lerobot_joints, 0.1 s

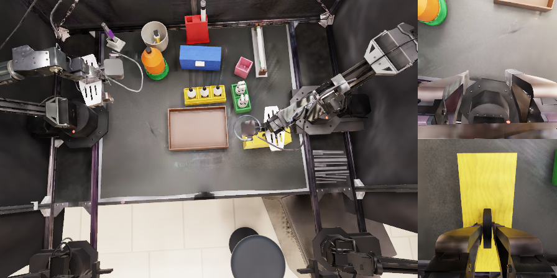R joints 27 -14 44 -1 60 25, -104 -252 103, 0 1 -100, 100 4 0, 10. L joints 7 -39 32 2 87 -5, 33 282 253, 3 -15 -99, -99 -15 0, 47. Camera -287 -21 1020, 19 -1 -98, -6 -100 0
{"right_j1.pos": 26.7, "right_j2.pos": -13.6, "right_j3.pos": 43.9, "right_j4.pos": -0.9, "right_j5.pos": 60.1, "right_j6.pos": 25.0, "right_grip.pos": 14, "left_j1.pos": 6.6, "left_j2.pos": -39.1, "left_j3.pos": 32.4, "left_j4.pos": 1.9, "left_j5.pos": 86.6, "left_j6.pos": -4.7, "left_grip.pos": 68}

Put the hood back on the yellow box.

{"right_j1.pos": 26.3, "right_j2.pos": -15.0, "right_j3.pos": 42.2, "right_j4.pos": -0.7, "right_j5.pos": 62.5, "right_j6.pos": 24.4, "right_grip.pos": 0, "left_j1.pos": 6.6, "left_j2.pos": -39.1, "left_j3.pos": 32.4, "left_j4.pos": 1.9, "left_j5.pos": 86.6, "left_j6.pos": -4.7, "left_grip.pos": 68}
